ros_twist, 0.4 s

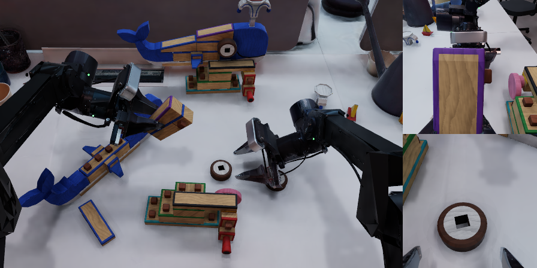R 479 -93 36, -2 87 -50, 100 3 1, 64. L 487 87 181, -1 -96 -29, -100 3 -5, 31. Camera 6 2 707, 64 0 -77, 1 -100 1

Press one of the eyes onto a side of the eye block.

right_twist: {linear: {x: -0.001, y: 0.061, z: -0.031}, angular: {x: 0.00, y: 0.00, z: 0.00}}
right_gripper: {position: 0.066}
left_twist: {linear: {x: 0.000, y: 0.000, z: 0.000}, angular: {x: 0.00, y: 0.00, z: 0.00}}
left_gripper: {position: 0.019}
